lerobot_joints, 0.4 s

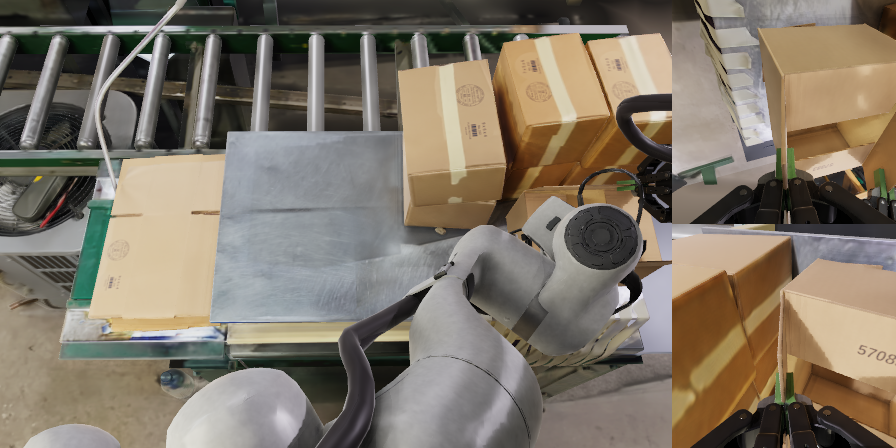R joints 0 6 -29 -132 55 140 15, 528 -504 180, 44 30 -84, -88 -1 -47, 3. L joints -91 39 33 -95 -34 153 -128, 380 -393 177, 26 -38 -89, 96 3 27, 3. Camera 70 10 958, 45 0 -89, -1 -100 0
{"right_j1.pos": -0.1, "right_j2.pos": 6.2, "right_j3.pos": -29.1, "right_j4.pos": -132.4, "right_j5.pos": 55.2, "right_j6.pos": 140.1, "right_j7.pos": 15.3, "right_grip.pos": 4, "left_j1.pos": -91.0, "left_j2.pos": 38.8, "left_j3.pos": 33.4, "left_j4.pos": -95.5, "left_j5.pos": -33.6, "left_j6.pos": 153.4, "left_j7.pos": -128.5, "left_grip.pos": 4}

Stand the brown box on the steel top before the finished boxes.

{"right_j1.pos": -0.4, "right_j2.pos": 9.2, "right_j3.pos": -28.6, "right_j4.pos": -130.8, "right_j5.pos": 58.9, "right_j6.pos": 137.9, "right_j7.pos": 13.0, "right_grip.pos": 0, "left_j1.pos": -91.2, "left_j2.pos": 41.2, "left_j3.pos": 33.1, "left_j4.pos": -95.2, "left_j5.pos": -33.2, "left_j6.pos": 157.8, "left_j7.pos": -127.3, "left_grip.pos": 0}
